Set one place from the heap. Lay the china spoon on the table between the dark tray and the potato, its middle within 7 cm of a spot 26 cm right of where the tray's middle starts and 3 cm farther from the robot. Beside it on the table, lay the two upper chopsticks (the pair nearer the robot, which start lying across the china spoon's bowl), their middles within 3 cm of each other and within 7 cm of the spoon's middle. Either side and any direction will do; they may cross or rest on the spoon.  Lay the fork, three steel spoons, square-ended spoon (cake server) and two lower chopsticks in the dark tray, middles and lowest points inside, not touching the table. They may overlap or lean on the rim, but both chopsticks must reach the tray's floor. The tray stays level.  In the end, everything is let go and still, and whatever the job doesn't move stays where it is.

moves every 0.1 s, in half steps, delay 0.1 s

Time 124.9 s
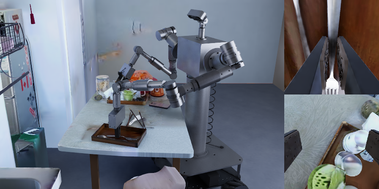C521 R457674779447582480464500593078e564666823 L467707638500600500529500596009e537612584

L500502500500502500506
hold
hold
hold
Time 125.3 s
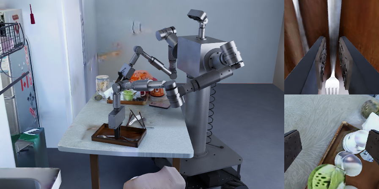C521 R457674779447582480464500593078e564666823 L467707638500600500530500595014e537612584

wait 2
L500492500
L500486500
L501480503
L500476500
L500474500500482500500
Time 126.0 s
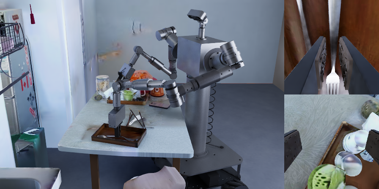C521 R457674779447582480464500593078e564666823 L467705638500600500530500595014e537611584

L500474500500466500500
L500474500500466500500
L498474499499466502500
L498484499499480502500
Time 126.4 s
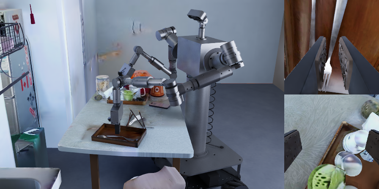C521 R457674779447582480464500593078e564666823 L467700638500600500507500600014e537609582

hold
hold
hold
L506502507e500502500
L520506520501496498500e502506501
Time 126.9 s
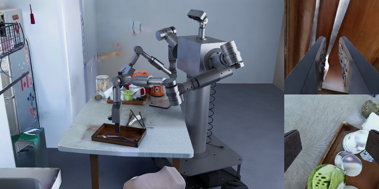C521 R457674779447582480464500593078e564666823 L467698638499600500502500600014e537609582

L539508538501490498500e503512503
L557508553498488499500e505516504
L570510564498486499500e504518506
L581508570498484499500e506520507
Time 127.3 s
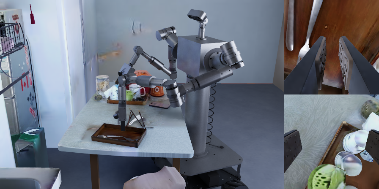C521 R457674779447582480464500593078e564666823 L476699647500600500493500600014e538611582

L588504569500484500500e506520507
L585502563502484501500e507520505
L579500557502484501500e506520507
L568498546502486501500e505516508
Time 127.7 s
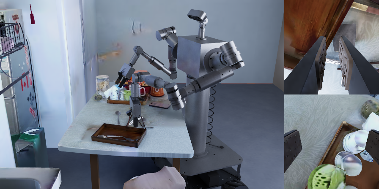C521 R457674779447582480464500593078e564666823 L494700661500600500480500598014e539615583

L555496535502490501500e504512506
L531498520e502508505
L510500508e500504504
L502500501
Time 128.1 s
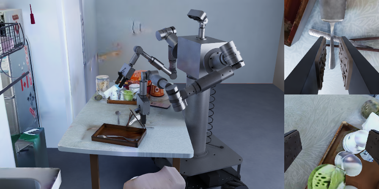C521 R457674779447582480464500593078e564666823 L504699668499600501474499597014e540617584

hold
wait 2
L500508500
L497514501
L498518499
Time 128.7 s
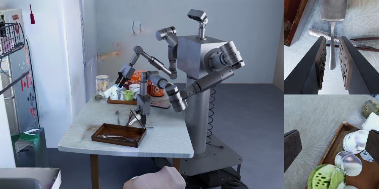C521 R457674779447582480464500593078e564666823 L504700668500600501474499597014e540618584

L500518500
L500518500
L499518502
L500518500
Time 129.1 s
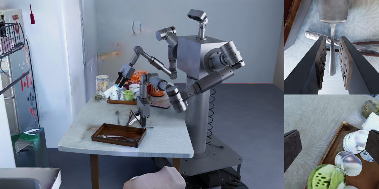C521 R457674779447582480464500593078e564666823 L504704668500600501474499596014e541619585

L500518500
L500516500
L500512500
L500508500
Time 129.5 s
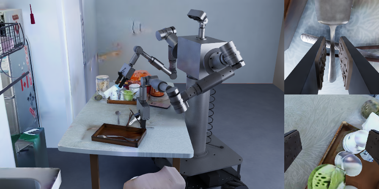C521 R457674779447582480464500593078e564666823 L504707668500600501474499596014e541621585

L500504500
L500502500500500500495
L499502502500500500495
L500502500500500500493
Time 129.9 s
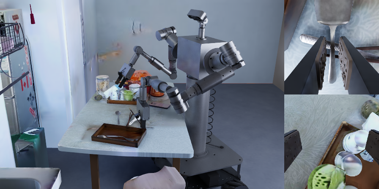C521 R457674779447582480464500593078e564666823 L504708668499600501474499596013e541621585

L500502500500500500495
L505504498500500500495
hold
hold
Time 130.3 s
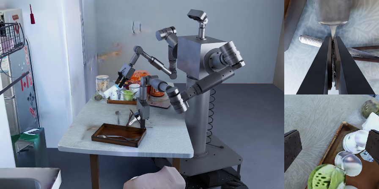C521 R457674779447582480464500593078e564666823 L503707669498600501474498597001e541621585

L505506498
hold
L506500500499500497504
L512498502
L518496502
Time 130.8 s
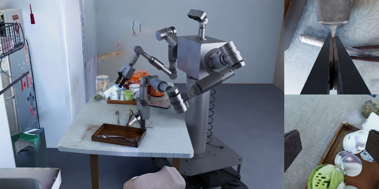C521 R457674779447582480464500593078e564666823 L504707669499600501474499597000e541621585

L523496506
L523496506
L519492505
L514484503
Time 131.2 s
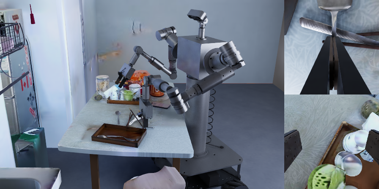C521 R457674779447582480464500593078e564666823 L509706670500600501474499596000e541621585

L508478503
L502478501
L500478500
L500480500
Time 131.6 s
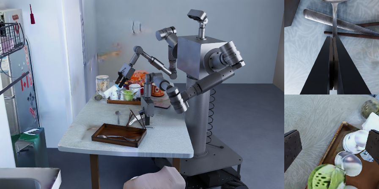C521 R457674779447582480464500593078e564666823 L511702670500600500474500597000e541620585

L500480500
L500478500
L498478499
L498478499
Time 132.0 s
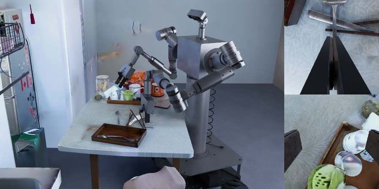C521 R457674779447582480464500593078e564666823 L511698670500600500474500597000e540618584

L500478500
L500488500
hold
hold
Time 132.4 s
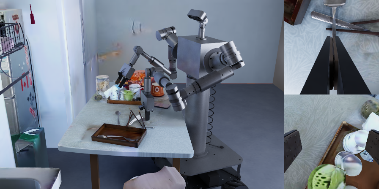C521 R457674779447582480464500593078e564666823 L511694670500600500474500597000e540617584

hold
L491506501500498500521
L484510498500496500521
L488508498500496500508
L492510499
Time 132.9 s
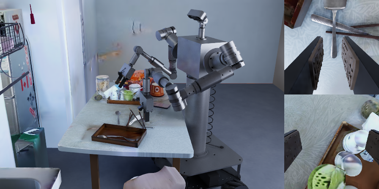C521 R457674779447582480464500593078e564666823 L509695669500600500472500596021e540617584

L489512500
L490512498
L490510498
L492510499
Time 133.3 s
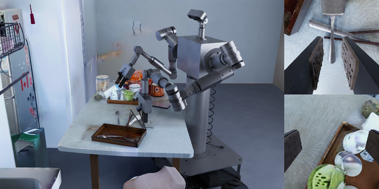C521 R457674779447582480464500593078e564666823 L507697669500600501471499596021e540618585

L496510500
L497510501
L496510499
L496508499
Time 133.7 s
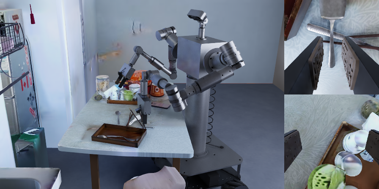C521 R457674779447582480464500593078e564666823 L505699669500600501471499596021e540618585

L497508501
L497506501
L498504499
L498506499
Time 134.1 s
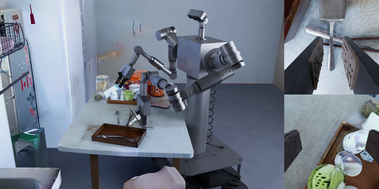C521 R457674779447582480464500593078e564666823 L505701669500600501471499596021e540619585

L498506499
L498506499
L499506502
L500506500
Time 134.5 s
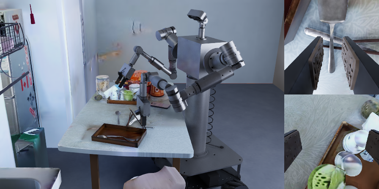C521 R457674779447582480464500593078e564666823 L504702669500600501471499596021e540619586

L500506500
L498506499
L498506499
L499506502
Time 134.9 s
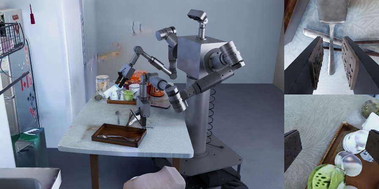C521 R457674779447582480464500593078e564666823 L504703669500600501471499596021e540620586

L500504500
hold
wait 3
L500504500
L500506500
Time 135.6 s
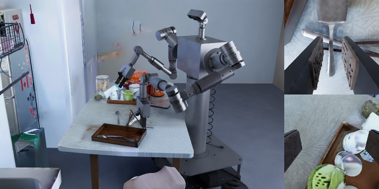C521 R457674779447582480464500593078e564666823 L504704669500600501472499596021e540620586

L501508498
L501508498
L501506498
L501504498
